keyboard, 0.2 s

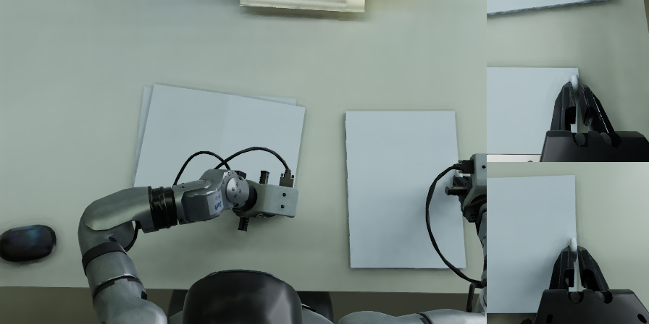R 402 970 145, -1 82 57, 100 1 0, 9. L 57 969 91, 54 84 -10, -16 -2 -99, 9. Camera 992, 0 98 18, 100 0 0

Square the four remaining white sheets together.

R> x9 L> a1 f1 x9
